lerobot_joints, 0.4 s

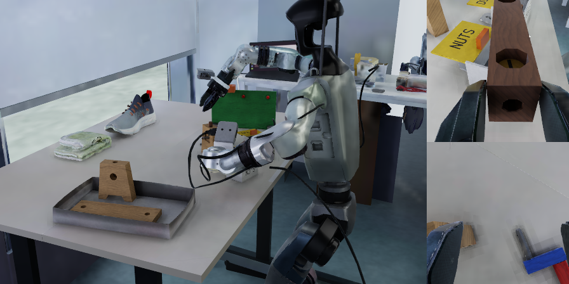R joints -95 -50 69 30 81 55 16, 412 -90 140, 46 40 -79, 62 -78 -3, 61. L joints 13 76 -6 2 -56 -28 -73, 172 174 93, 15 -93 -33, -99 -16 1, 28. Camera -339 1240 549, 45 -83 -33, -88 -47 0
{"right_j1.pos": -94.9, "right_j2.pos": -49.9, "right_j3.pos": 69.2, "right_j4.pos": 29.6, "right_j5.pos": 80.9, "right_j6.pos": 55.5, "right_j7.pos": 15.7, "right_grip.pos": 69, "left_j1.pos": 13.3, "left_j2.pos": 76.4, "left_j3.pos": -5.8, "left_j4.pos": 1.8, "left_j5.pos": -55.7, "left_j6.pos": -27.6, "left_j7.pos": -72.8, "left_grip.pos": 32}

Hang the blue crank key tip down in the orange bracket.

{"right_j1.pos": -94.1, "right_j2.pos": -36.8, "right_j3.pos": 66.8, "right_j4.pos": 51.0, "right_j5.pos": 82.3, "right_j6.pos": 53.3, "right_j7.pos": 2.8, "right_grip.pos": 53, "left_j1.pos": 13.3, "left_j2.pos": 76.4, "left_j3.pos": -5.8, "left_j4.pos": 1.8, "left_j5.pos": -55.7, "left_j6.pos": -27.6, "left_j7.pos": -72.8, "left_grip.pos": 0}
